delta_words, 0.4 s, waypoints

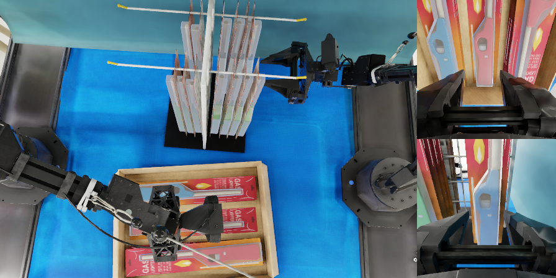R 149 767 388, -100 4 8, 8 0 100, 50. L -88 794 20, 0 100 1, 7 1 -100, 49. Camera 916, 1 96 27, 100 -1 0

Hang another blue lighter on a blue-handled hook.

R right 0 tipaway 0 open 1 L right 3 up 35 away 53 tipaway 0 open 1
